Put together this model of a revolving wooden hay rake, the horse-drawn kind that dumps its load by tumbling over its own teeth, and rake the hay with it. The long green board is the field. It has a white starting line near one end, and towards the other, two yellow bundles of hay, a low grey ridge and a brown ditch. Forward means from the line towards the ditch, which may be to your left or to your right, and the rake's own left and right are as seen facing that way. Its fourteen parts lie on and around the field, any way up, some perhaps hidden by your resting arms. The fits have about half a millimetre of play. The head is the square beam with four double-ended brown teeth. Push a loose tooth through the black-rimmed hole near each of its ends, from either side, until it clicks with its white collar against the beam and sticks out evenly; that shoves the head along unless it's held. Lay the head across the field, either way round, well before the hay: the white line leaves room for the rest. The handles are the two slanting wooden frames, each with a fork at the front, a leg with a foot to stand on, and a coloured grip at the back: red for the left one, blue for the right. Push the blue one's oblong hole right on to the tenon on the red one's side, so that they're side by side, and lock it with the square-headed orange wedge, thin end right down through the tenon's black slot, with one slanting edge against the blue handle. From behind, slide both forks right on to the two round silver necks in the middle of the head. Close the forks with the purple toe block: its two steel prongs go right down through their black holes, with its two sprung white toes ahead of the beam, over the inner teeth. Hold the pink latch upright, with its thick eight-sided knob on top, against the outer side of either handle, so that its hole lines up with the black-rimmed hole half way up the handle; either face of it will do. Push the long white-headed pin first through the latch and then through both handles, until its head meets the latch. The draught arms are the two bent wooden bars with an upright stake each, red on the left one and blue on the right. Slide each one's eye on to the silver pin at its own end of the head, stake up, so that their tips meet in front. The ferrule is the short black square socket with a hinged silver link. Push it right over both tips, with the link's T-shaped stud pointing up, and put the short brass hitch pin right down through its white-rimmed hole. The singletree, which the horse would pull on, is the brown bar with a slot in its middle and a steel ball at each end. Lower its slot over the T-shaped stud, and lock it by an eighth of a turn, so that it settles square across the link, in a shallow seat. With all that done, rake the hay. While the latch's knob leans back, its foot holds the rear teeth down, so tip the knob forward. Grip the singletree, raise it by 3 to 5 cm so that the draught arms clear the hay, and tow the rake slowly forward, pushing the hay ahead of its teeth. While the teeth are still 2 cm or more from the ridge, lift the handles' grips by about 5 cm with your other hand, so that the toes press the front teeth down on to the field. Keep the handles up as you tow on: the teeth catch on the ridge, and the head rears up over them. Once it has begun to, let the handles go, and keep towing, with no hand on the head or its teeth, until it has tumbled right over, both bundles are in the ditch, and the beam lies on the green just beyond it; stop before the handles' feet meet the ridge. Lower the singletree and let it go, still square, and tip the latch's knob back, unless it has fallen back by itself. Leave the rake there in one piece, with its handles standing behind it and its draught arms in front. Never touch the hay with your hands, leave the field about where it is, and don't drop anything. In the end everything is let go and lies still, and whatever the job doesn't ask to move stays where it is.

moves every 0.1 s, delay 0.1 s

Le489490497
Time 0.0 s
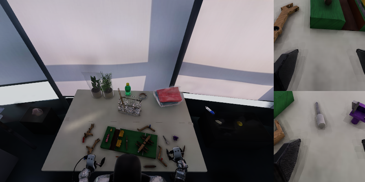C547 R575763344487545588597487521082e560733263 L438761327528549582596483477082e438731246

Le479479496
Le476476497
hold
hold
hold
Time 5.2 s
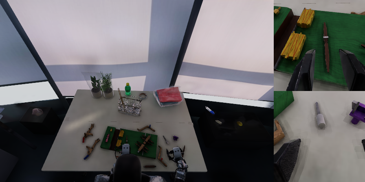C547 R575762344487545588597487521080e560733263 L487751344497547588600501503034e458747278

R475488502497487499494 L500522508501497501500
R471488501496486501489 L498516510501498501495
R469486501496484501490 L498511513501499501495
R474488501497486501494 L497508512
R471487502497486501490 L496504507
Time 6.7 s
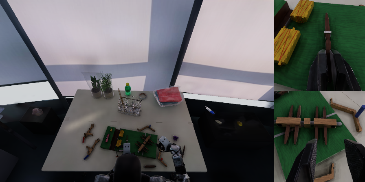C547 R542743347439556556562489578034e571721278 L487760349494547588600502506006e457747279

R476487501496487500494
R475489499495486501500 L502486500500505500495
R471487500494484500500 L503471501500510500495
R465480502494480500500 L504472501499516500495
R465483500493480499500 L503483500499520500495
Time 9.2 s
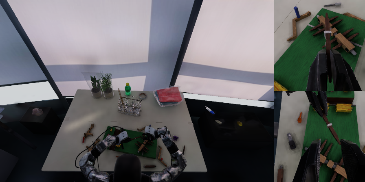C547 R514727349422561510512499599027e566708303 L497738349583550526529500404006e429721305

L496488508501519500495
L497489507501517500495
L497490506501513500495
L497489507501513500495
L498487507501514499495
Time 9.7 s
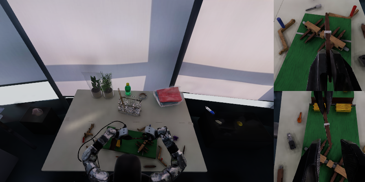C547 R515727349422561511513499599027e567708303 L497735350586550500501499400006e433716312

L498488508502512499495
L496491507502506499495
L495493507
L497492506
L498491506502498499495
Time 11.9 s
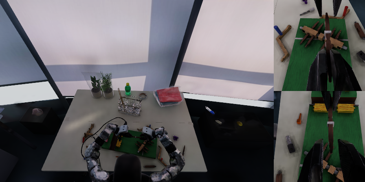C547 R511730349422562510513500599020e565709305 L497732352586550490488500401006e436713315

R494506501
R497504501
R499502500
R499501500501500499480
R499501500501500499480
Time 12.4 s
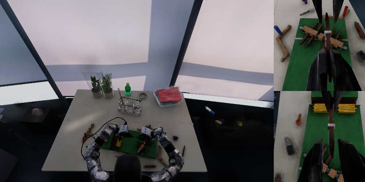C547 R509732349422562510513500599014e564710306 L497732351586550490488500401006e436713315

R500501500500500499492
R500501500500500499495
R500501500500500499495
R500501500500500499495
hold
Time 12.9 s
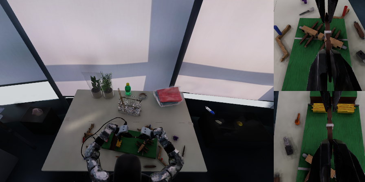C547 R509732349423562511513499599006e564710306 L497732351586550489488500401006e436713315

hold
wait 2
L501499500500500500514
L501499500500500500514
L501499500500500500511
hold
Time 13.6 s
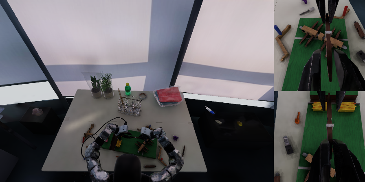C547 R509733349423563510513500599006e564710306 L497732351586550490488500401018e436713315

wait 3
L495495500
L490490500
L482482501500500500506
L478476502500500499506
R508497491500504501494 L484483502
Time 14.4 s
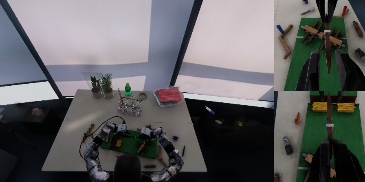C547 R509732349423563511513499599006e565710305 L493728352586551490488501401023e435711315

R516495482500508501494 L492492501
R522502474500512501494 L498498500
R521509473500512502494 L498499500e497493499
R519513475501511502494 L498499500e497492499
R519513477502511502494 L503506499501503505500
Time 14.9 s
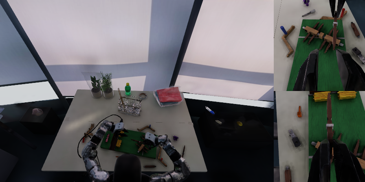C547 R517736341426564521528501596006e571711293 L490724352586550490488501401024e434708315

R519513477503511502494 L509513497502506509500
R519512478503511501494 L508515498504507512500
R520511479504511501494 L507517498505507513500
R521512479504512501494 L508517498505507513500
R522513479503511500494 L508516499505507513500
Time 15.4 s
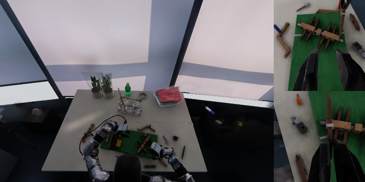C547 R526744329429562534545503589006e574712272 L494728351579560485479504402024e436706317

R522514480504511500494 L508516498505507513505
R524516478503511499494 L507517499505507514505e511489508
R523518477502511500494 L507516499505507513500e511488507
R514511485501506499494 L509519498506508515500
R507506493 L511522497505509516500
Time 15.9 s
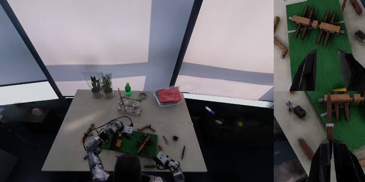C547 R536751320436559549560500580006e570713254 L498734350564574482466506406029e442703321

R502504496 L511523498507510519500
R501504496 L510523500508510520500
R500504495 L504516501506506513500
R500504495 L502515502505505512500
R500503496 L502513502505504512500
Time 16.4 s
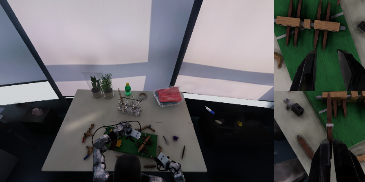C547 R537751320437559550561499579006e569713252 L504742347545587480451505413029e451701324

R500503497 L504513502506505513500e518490503
R499502498 L501509503504503509500e511490502
R499501499 L499509503503502507500
L501509501502503506500
L502508501503503507500
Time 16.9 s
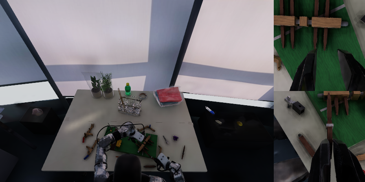C547 R537752319437560549561500579006e569713252 L506746347531593482444503417029e457699325

L501507503504503507500
L500507503504503507500
L500506504504502507500
L499504504503501505500
L497502505503500503500
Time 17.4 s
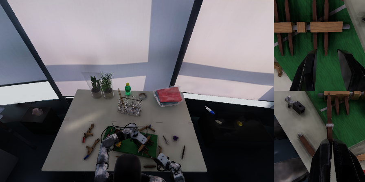C547 R537752319437560549561500579006e569713252 L509749346524596483440501420029e462699325

L495501505502499502500
L496501504
L496500504
L496500504
L497500503
L498500502
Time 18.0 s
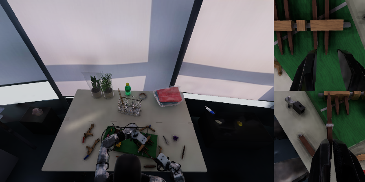C547 R537752319437560549561500579006e569713252 L508749346522596484440501420029e462699325

L498500502
hold
hold
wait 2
L502514499
L504527497
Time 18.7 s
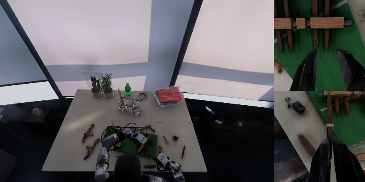C547 R537752319437560549561500579006e569713252 L508749347522597485440501420029e462699325

L503525497
L503522497
L504521497
L504517496
L502509497
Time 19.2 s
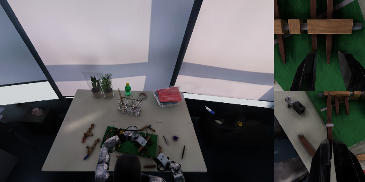C547 R537752319437560549561500579006e569713252 L509758346522597486440502420029e464704325

L501503498499501500471
L501503497499501500471
L501503497499500500484
L501503497499500500494
L501503498499500500494
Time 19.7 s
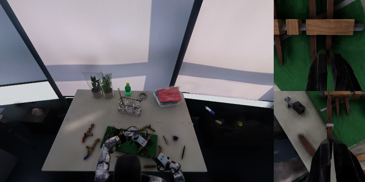C547 R537752319437560549561500579006e569713252 L509759346522597486440502420007e464704324

L501503498499500500494
R497506502 L501503497
R495511504 L501503497
R494514504 L501503497
R495513504 L501503498
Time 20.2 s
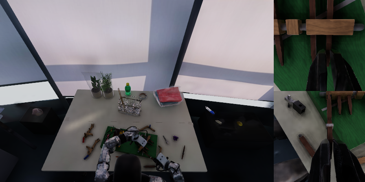C547 R535754319436560548561501580006e569714253 L509759346522597486440502420007e464704324

R496510503 L501502498
R496508503 L501502498
R496508503 L501503498
R496507504 L501503498
R496507504 L501502498
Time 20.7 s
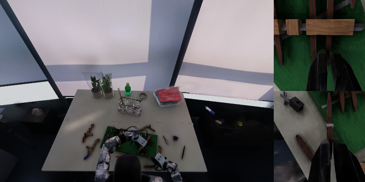C547 R534758320436560548561501579006e569717255 L509759346522597486440501420007e464704324

R497505503 L501502497
R498502502 L501502497
L501503498
L501502498
L501502498
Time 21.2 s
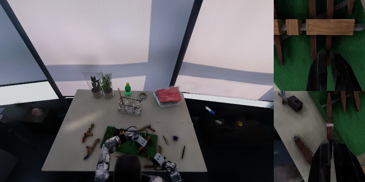C547 R533759321436560548561501579006e569718255 L509759346521597486440501420007e464704324

L501502497
L501502498
L501502498
L501502498
R500500501 L501502498
R500499502500501499494 L501502498
L501502498
L501502498
R498499502 L501502498
R496499503 L501502497
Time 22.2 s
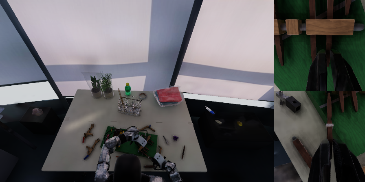C547 R533759322438561549562500579006e569718256 L509759346521597486440501420007e464704324

R494500504 L501502497
R494500503 L501502498
R494500503 L501502498
R494500503 L501502498
R493501503 L501502498
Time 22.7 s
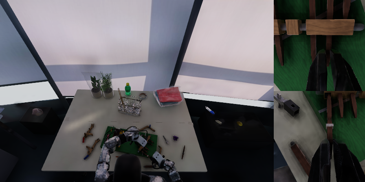C547 R531759324438561549561499579006e569719258 L509759346521597486440501420007e465704324

R493500504 L501502498
R493500504 L501502498
R492500504 L501502498
R493500504 L501502498
R493500504 L501502498
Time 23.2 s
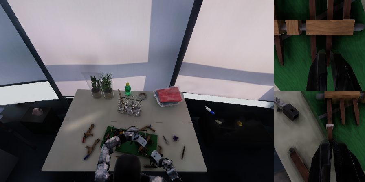C547 R528759325438561549561499579006e569721261 L509759346521597486440501420007e465704324

R493500504 L501502497
R494500504 L501502497
R493500504 L501502498
R493499505 L501502498
R493499504 L501502498
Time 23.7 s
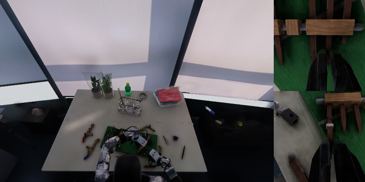C547 R526760327438562548561499579006e569723263 L509759346521597486440501420007e465704324

R493499504 L501502498
R493499505 L501502498
R493499505 L501502498
R493500505 L501502497
R492499505 L501502498
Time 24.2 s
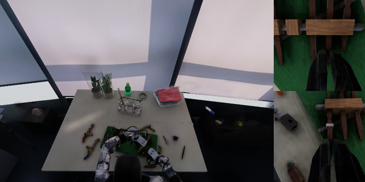C547 R523760329438562548561499579006e568724266 L509759346521597486440501420007e465704324

R493499504 L501502498
R493499504 L501502498
R493499505 L501502497
R493499505 L501502497
R493499505 L501502498
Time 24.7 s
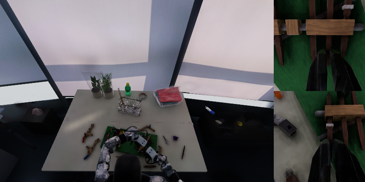C547 R521760331438562548561499579006e568726269 L509759346521597486440501420007e465704324

R493499505 L501502498
R493499505 L501502498
R495499503 L501502498
R497499502 L501502498
R499500500 L501502498
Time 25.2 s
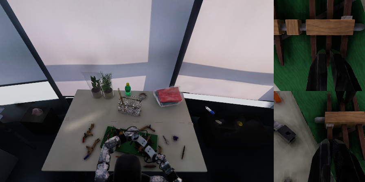C547 R519760333438562548561499579006e567727271 L509759346521597486440501420007e465704324

L501502498
L501502498
L501502498
L501502498
L501502497
R499499501501500501514 L501501499
R499499500501500501514 L500500500500500500494
R499499500501500501511 L500500500500500500514
L500500499500500500514
L499500500500500500511
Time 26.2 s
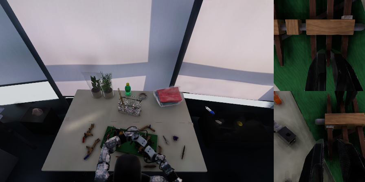C547 R518759333437561549561499579018e567727271 L509760346521597486441501420013e465704324

hold
hold
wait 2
R501493499
R502486498499500499500
R503476497499500499507 L499492502
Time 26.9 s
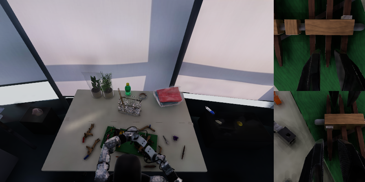C547 R518758333438560550562499579018e567727271 L509760346522597486440501420019e464704324

R504469496499500499507 L498485502
R516473496503503504500 L497474503500500500506
R529482495507506508500 L497466502500499499506
R538486497511509511500 L502475501503506499506
R541483502515510511500 L505488499507514500500
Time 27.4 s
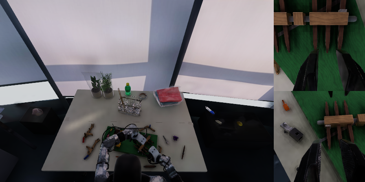C547 R524750329436556553565503576025e568724264 L507752348520597488440502420025e463700325

R542483502516510511500 L508497498510520501500
R543485500515510510500 L507499499512521502500
R542487498514509509500e488501481 L507500501512520502500
R538489497511508509500 L506500501511518502500
R530492497508506507500 L505499501509514501500
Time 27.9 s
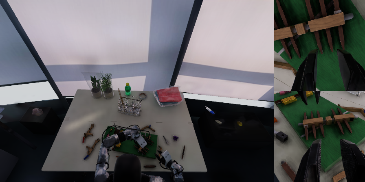C547 R541744329439533572576500565025e562724251 L509750347516599496421510439027e463698325

R517494498505504505500 L506499500509516501505e503492500
R507497499502502502500 L506499501510518502505e503492500
R502499499 L506500501512520502505
L506501500512520502500
L507500500512521502500
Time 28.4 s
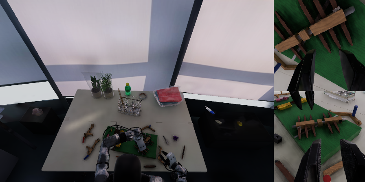C547 R547743328440525576578499562025e561725250 L511750347515599506408516464033e464695325

L506499501512521502500
L506499501512521502500
L507499500512521502500
L507500501513520502505
L507500502513520502505
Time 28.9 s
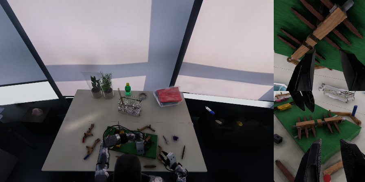C547 R547743328440525576579500562025e561725249 L514750347516597519401517497035e464693325

L507500501512521502500
L507499501512521502500
L507499501512521502500
L507499501512521502500
L507499501512520502500
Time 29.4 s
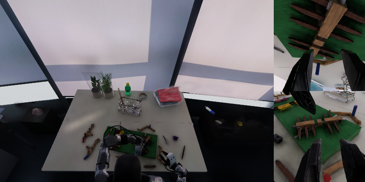C547 R547743328440525576579500562025e561725249 L516751347521593530405512530039e465691324

L507499501513520502500
L507499501513520502500
L507499501513521502500
L504499502508514502500
L502500502504506501500
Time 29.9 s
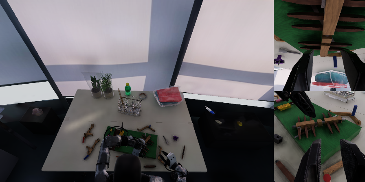C547 R547743328440525576579500562025e561725249 L519751347529588538419502558039e465690324

L501499502e498504501
L502499502
L502498501
L502497502
L502499501
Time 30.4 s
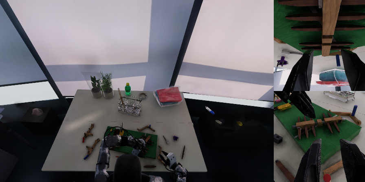C547 R547743328440525576579500562025e561725249 L519751347530587539421500561039e465690324

hold
hold
hold
hold
hold
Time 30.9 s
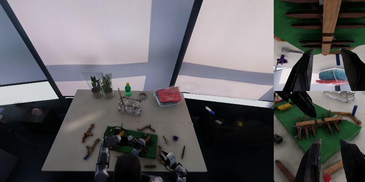C547 R547743328440525576579500562025e560725249 L519751347530587539420501561039e465691324

R512504500498508500500 L502513504500501499500
R523509499496516500500 L505527508
R531512499494521500500 L505530511
R532513500493522499500 L504525514
R533512500493522499500 L501513511
R533512499493523499500 L499506506
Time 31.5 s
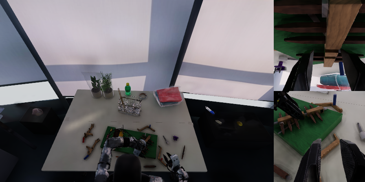C547 R557747328460531586591503541025e558724246 L522760350532587538421502561039e468697324

R533512499493523499506 L497502502501500501461
R532513498493523499506 L498502501501500501461
R532513498493523499505 L498502500500500501475
R533513497493523499500 L498502500500500501483
R533513498493522499500 L498502500500500501483
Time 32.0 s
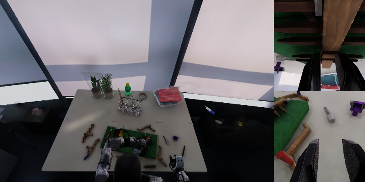C547 R572752327492541591600504507031e556725245 L522760351532586539421501561018e469698324

R533513498493522499500 L498502500500500501483
R531512498493521500500 L498502500
R527512497494519500500 L498502500
R522510497495516500500 L498502500
R514507497497510500500 L498502500
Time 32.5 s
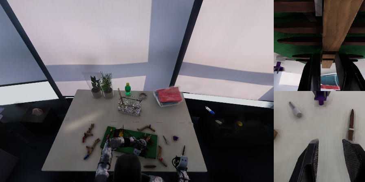C547 R584757326519548585597503477031e556727247 L522760351532586539421501561018e469698324

R512505498497508500500 L498502500
R511504499497507499500 L498502500
R510505499497507499500 L498502500
R509504499498506499500 L498502500
R509504499498506500500 L498502500
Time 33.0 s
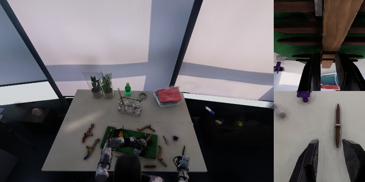C547 R589759326529552581594501465031e556729249 L522760351532586539421501561018e469698324

R509504499498506500500 L498502500
R509504499498506500500 L498502500
R506502500499504499500 L498502500
R503501500 L498502500
L498502500
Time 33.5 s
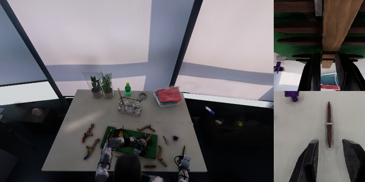C547 R593761325535553577591501458031e556730250 L522760351532586539421501561018e469698324

L498502500
L498502500
L498502500
L498502500
L498502500
L498502500
R504510509 L498502500
R507520517502500500500 L498502500
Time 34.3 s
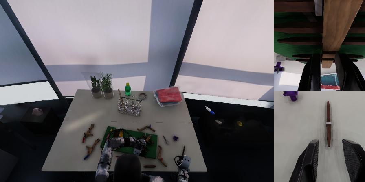C547 R593761325535553577591501458031e556730251 L522760351532586539421501561018e469698324

R510523518 L498502500
R509519515 L498502500
R506511508 L498502500
R503505504 L498502500
R501501501500499499468 L498502500
